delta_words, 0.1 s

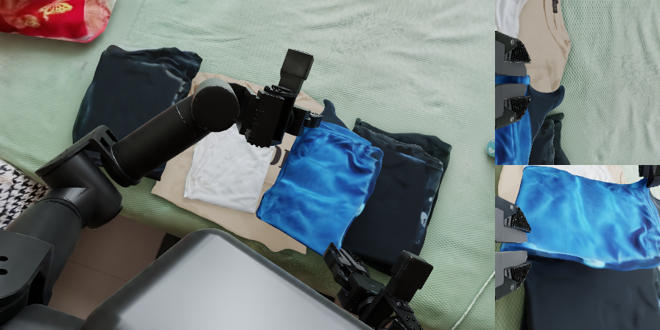R 198 787 -19, -11 82 56, 88 34 -32, 10. L 139 782 293, 44 83 33, 85 -27 -46, 9. Camera 935, 0 98 22, 100 0 0

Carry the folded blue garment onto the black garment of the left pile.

R left 39 up 3 away 24 ccw 4 tipleft 3 close 10 L left 57 down 1 away 20 ccw 3 tipleft 1 close 9
